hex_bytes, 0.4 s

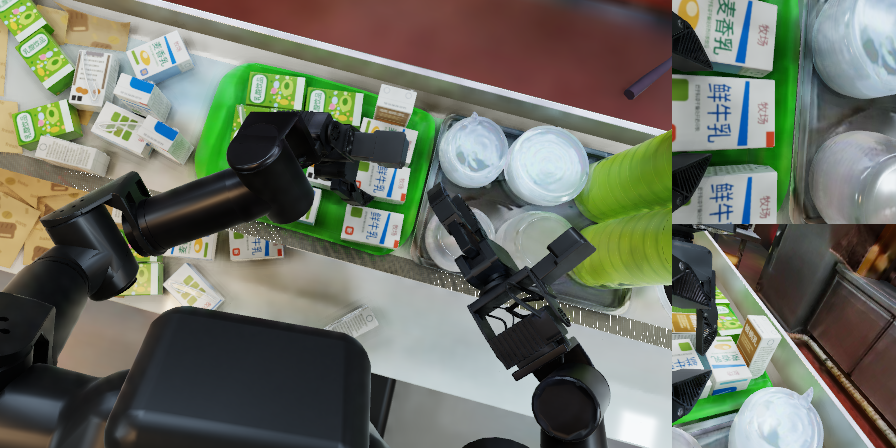R 171 846 151, -33 48 81, 62 76 -20, 51. L 65 980 210, 42 91 -7, -18 1 -98, 68. Camera 1144, 0 99 13, 100 0 0

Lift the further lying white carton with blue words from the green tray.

80080080080080080082F7D481783A7F77F87FE627
